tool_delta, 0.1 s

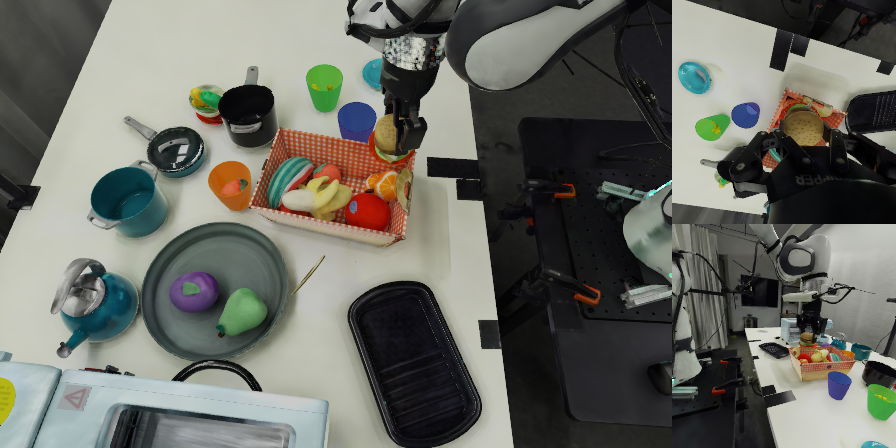R 96 548 445, -1 100 -1, 20 -1 -98, 63. Camera 739, 0 89 46, 100 0 0

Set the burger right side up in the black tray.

R505539485501501501460
